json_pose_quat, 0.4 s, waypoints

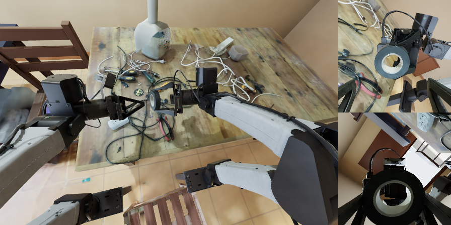R 289 -47 195, 14 98 -17, -78 0 -63, 71. L 280 26 205, 18 -96 -21, -59 -28 76, 98. Camera 49 1 566, 43 -19 -88, -21 -97 11
{"right": {"position": [0.289, -0.047, 0.195], "rotation": [0.602, -0.666, 0.375, 0.234], "gripper": 0.071}, "left": {"position": [0.280, 0.026, 0.205], "rotation": [0.569, 0.755, -0.193, 0.264], "gripper": 0.098}}

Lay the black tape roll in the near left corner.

{"right": {"gripper": 0.067}, "left": {"position": [0.290, -0.034, 0.191], "rotation": [0.569, 0.753, -0.195, 0.265]}}
